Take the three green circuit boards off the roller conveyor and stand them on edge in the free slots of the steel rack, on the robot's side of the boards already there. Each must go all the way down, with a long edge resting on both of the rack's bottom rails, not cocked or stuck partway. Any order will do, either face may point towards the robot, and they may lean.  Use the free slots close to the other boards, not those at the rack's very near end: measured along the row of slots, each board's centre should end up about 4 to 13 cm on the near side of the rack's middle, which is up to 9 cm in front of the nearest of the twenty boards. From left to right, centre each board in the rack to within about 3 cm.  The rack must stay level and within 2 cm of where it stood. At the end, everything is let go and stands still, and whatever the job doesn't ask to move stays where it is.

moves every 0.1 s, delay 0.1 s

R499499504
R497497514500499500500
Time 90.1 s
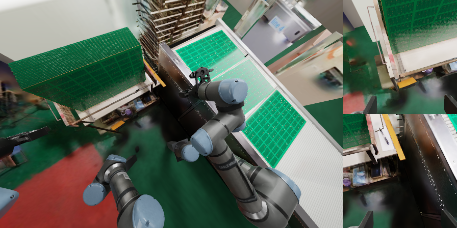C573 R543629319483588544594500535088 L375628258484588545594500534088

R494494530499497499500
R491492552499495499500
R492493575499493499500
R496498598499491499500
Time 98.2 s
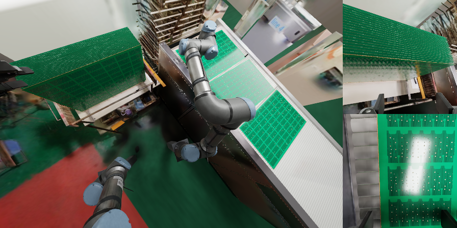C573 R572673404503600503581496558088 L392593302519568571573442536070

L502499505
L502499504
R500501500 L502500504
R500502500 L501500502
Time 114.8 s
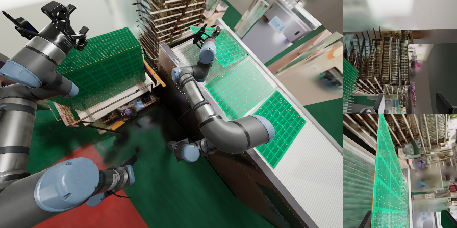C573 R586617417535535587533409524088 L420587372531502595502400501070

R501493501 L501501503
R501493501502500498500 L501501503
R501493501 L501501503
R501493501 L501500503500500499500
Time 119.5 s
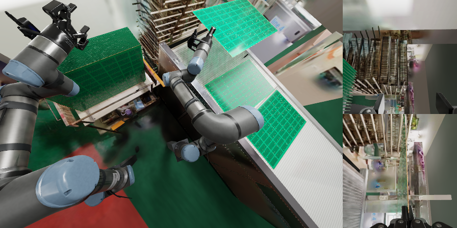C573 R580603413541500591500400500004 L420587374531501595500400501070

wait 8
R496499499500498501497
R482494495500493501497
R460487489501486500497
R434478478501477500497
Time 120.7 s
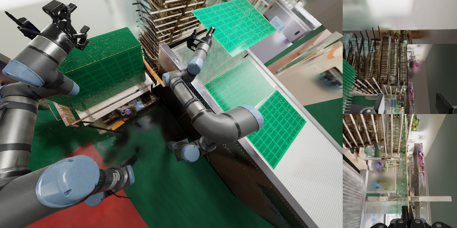C573 R578602413539500592500400500004 L420587374531501595500400501070

R409471465501467500497
R387467448501459500497
R407473454501466500497
R397473438501461500497
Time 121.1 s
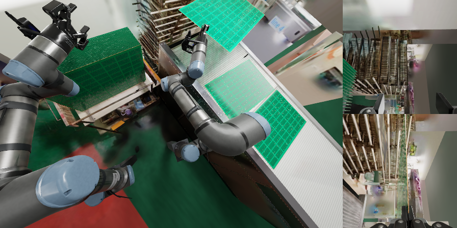C573 R556596405512499599500400499004 L420587374531501595500400501070

R390474420502456500497
R412480432502464500497
R404480412502459500497
R403483394502456499497
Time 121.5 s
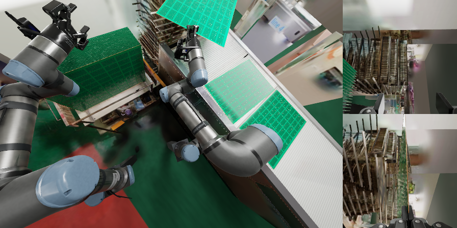C573 R532590389480498598501400498004 L420587374531501595500400501070

R423487411502464499497
R422490395502461499497
R427493385502460500497
R445496407502468500497
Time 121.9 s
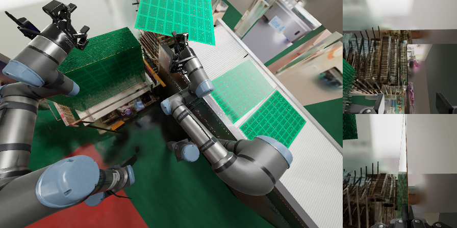C573 R512587366450497586501400497004 L420587374531501595500400501070

R449498400502467500497
R457500402502469500497
R464502407501471500497
R473502423501476500497
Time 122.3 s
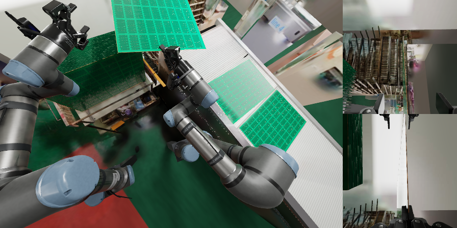C573 R499586342428496569502400496004 L420587374531501595500400501070

R483502447501484500497
R491501468501490500497
R496501483500495500497
R498500491
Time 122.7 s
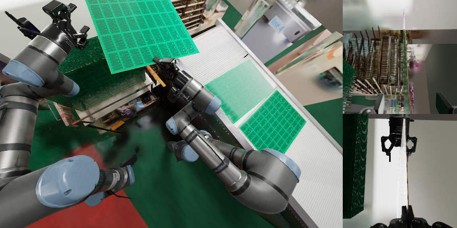C573 R495587330420495559502400495004 L420587374531501595500400501070

R500500495
R500500497
hold
hold
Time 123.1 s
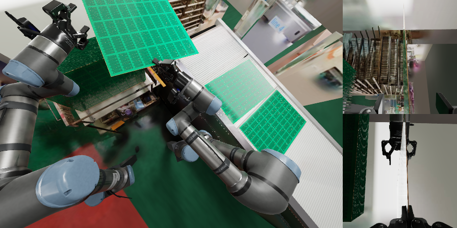C573 R495587329419496559502400496004 L420587374531501595500400501070

hold
hold
hold
L503500503501499500470
L506500505501499500470
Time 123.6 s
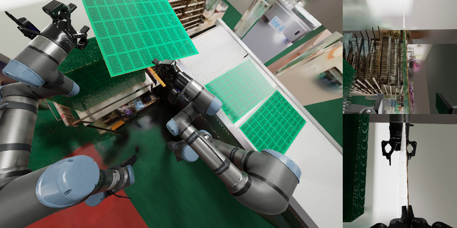C573 R495587329419496558502400496004 L420587374531501595500400501070

L509500507501499500470
L510500508
L510500508500499500481
L510500508
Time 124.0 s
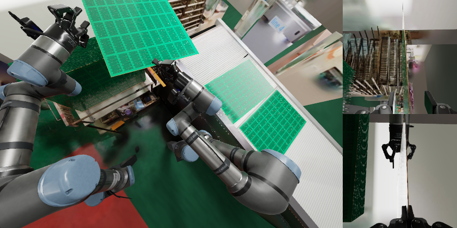C573 R495587329419496558502400496004 L422587375530500595500400500040

L508500507
L507501507
L507501506
L506501506
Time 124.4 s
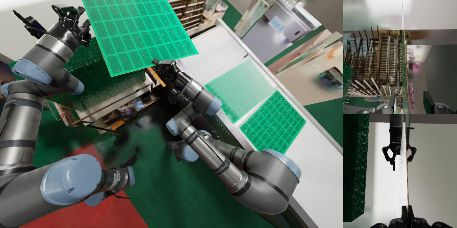C573 R495587329419496559502400496004 L424587376530500595500400500040

L506501505
L505501505
L505500504
L505500504
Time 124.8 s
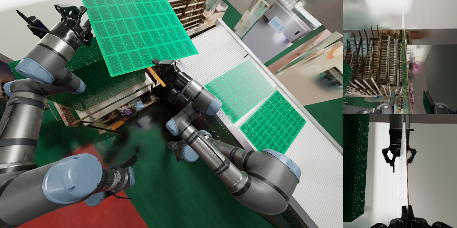C573 R495587329419496559502400496004 L426587378530500595500400500040

L504500504
L504501504
L504501504
L503501503
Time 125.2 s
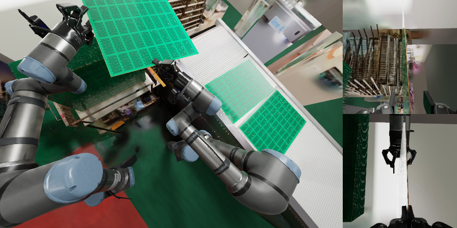C573 R495587329419496559502400496004 L427587378530500595500400500040

L503501503
L503500503
L503500503
L504500503
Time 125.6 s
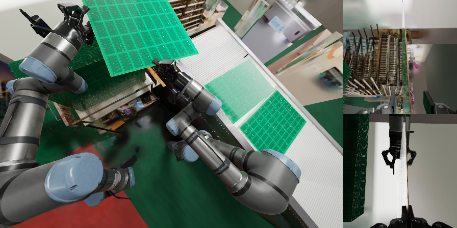C573 R495587329419496559502400496004 L427587379530500595500400500040

L504501504500499500500
L504501503
L503501503500499500460
L502501502500499500460
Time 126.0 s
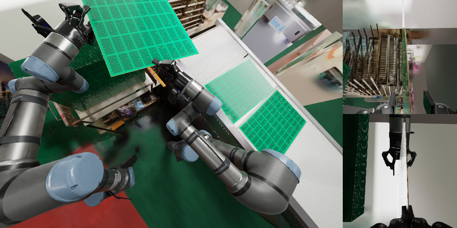C573 R495587329419496559502400496004 L428587379529500596500400500040

L501500501500500500460
hold
L500500501500500500472
L500500501500500500488
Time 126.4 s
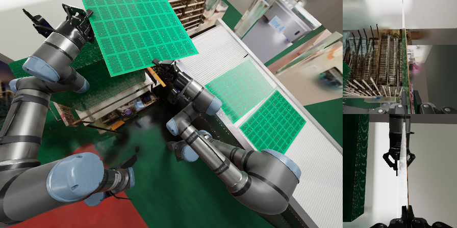C573 R495587329419496559502400496004 L428587380529500596500400500003

hold
hold
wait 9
R500500500500500500532
R500500500500500500532
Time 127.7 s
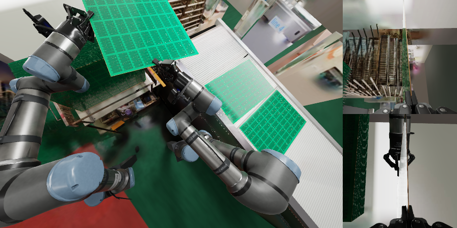C573 R495587329419496559502400496004 L428587380529500596500400500003

R500500500500500500532
R500500500500500500532
R500500501500500500520
R500501501500500500506
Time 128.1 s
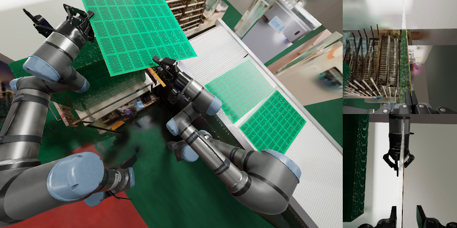C573 R495587329419495558502400496035 L428587380529500596500400500004

hold
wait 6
R502500495
R504500490
R507500485
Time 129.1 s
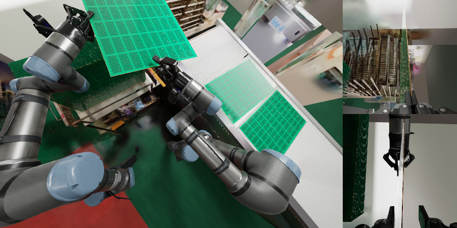C573 R495587329419495559503400496035 L428587380529500596500400500003

R508500481
R508500482
R508499481
R508498481
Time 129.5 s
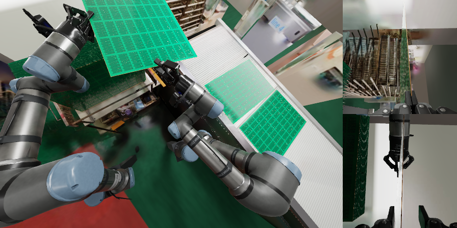C573 R497587325419495559503400496035 L428587380529500596500400500003

R508497481
R508493482
R507489483
R507486484
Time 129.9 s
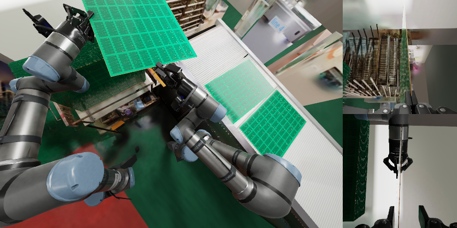C573 R499586320419495559503400496035 L428587380529500596500400500003

R505487487
R506485489 L497498500499501501497
R506482490 L495495500499502503497
R506480490 L492493500498503504497
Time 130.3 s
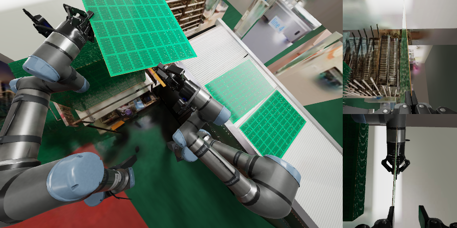C573 R500583317419496559502400496035 L428587380529501596500400501003

R506481491 L492491500499503504497
R508482491500500499500 L489488499498505506497
R510485492 L488486497498507508497
R512486492499500498500 L486484496498509509497
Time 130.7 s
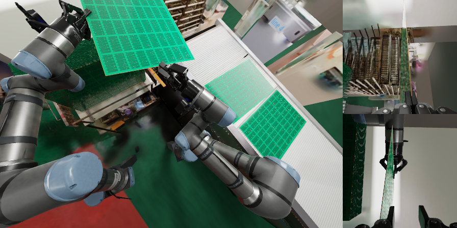C573 R502578315419496559502400496035 L426585380532504595505400502003

R514487492 L485483495497510510497
R516494495498500498500 L487484493498512510497
R517501497 L490485492498513510497
R518507500498501498500 L493486490498515510497
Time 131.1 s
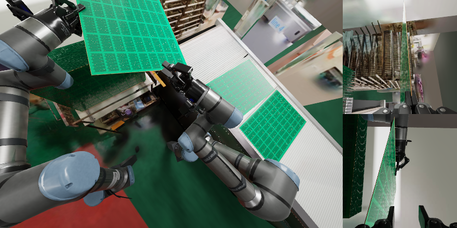C573 R505576314419498559500400497035 L422582379540509591513401504003

R516509501498501498500 L495488490498513509497
R515513502497501498500 L497490489499514508497
R514516504497500497500 L499491488499514508497
R513519505497500497500 L500491486499515508497
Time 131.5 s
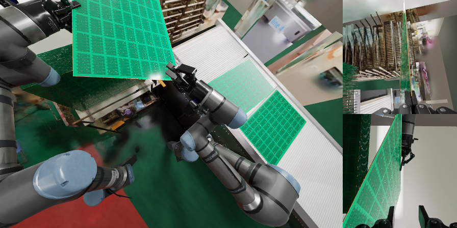C573 R509579314419500559499400499035 L421579376549514586521402503003

R511518505497500497500 L500492487499514507497
R509520507497500497540 L500492486500514507497
R507521507497500497540 L500492485500515508497
R507522508497500497540 L500492483500515508497
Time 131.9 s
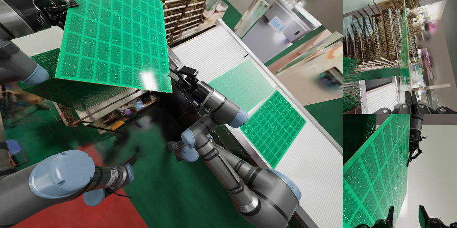C573 R511583316419504559496400501035 L421578373558518579528404501003

R506520508497500497540 L500493484500514507497
R505520508497500497539 L500493482501514508497
R503521509497501497525 L500493481501514508497
R502522510497501497512 L500493479502514509497
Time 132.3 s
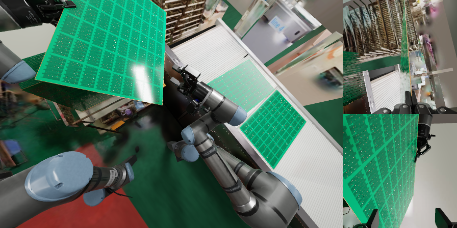C573 R513588318420507559494400503075 L421577369566522572534406498003

R502520509497501497512 L500494480502513509497
R501520510497500497500 L500494478503513509497
R501519510497500497500 L500494477503512509497
R500520510497500497500 L499494476503513509497
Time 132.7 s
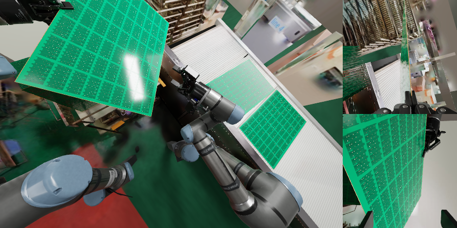C573 R513592320420510559492401506088 L421575364571526565541409492003

R500520510497500497500 L499494476503512509497
R500520510497500497500 L499494475503512509497
R500520510497500497500 L499495474504512510497
R499520510497500497500 L499495474504512510497
